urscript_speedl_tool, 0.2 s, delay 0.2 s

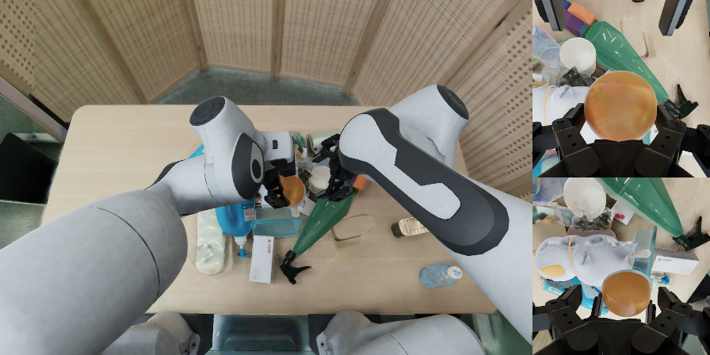R 122 657 257, -48 88 -3, 5 -1 -100, 85. L 44 698 246, 44 89 -10, 1 -11 -99, 74. Camera 905, 0 93 37, 100 0 0

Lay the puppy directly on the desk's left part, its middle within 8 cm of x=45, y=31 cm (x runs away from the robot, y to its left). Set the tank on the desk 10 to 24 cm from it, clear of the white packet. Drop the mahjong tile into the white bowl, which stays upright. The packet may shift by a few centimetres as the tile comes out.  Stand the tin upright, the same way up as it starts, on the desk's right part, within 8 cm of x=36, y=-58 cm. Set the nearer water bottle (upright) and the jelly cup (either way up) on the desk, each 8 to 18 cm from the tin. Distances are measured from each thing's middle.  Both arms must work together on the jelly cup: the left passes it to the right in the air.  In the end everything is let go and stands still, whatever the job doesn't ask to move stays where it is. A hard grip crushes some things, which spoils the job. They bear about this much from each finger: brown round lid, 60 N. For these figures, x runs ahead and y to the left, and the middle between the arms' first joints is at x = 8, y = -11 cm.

speedl(in_tool([0.003, 0.000, 0.001, 0.00, 0.00, 0.00]), a=5) # right
rq_move(0) # right
speedl(in_tool([-0.002, 0.001, -0.001, 0.01, -0.01, -0.01]), a=5) # left
rq_move(153) # left
